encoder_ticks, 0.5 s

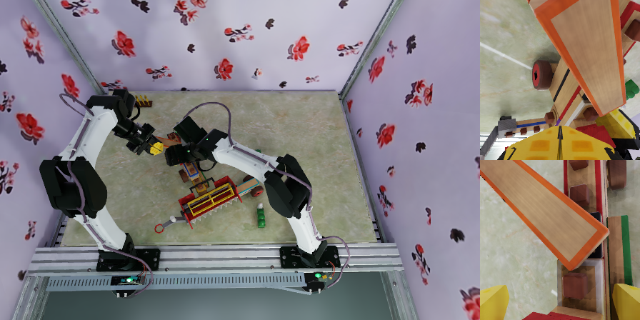R joints 51 120 102 -35 -8 32, 324 138 131, 26 55 -79, 44 -80 -41, 75. L joints -2 105 94 -80 30 -47, 335 210 162, -2 -50 -87, 71 -62 34, 0. Camera -121 -44 912, 48 -3 -88, -2 -100 2
2630,3418,3213,1648,1957,2411,75,2027,3241,3120,1141,2391,1518,0

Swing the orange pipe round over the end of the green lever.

2630,3418,3213,1648,1957,2411,75,2027,3240,3068,1205,2391,1516,0
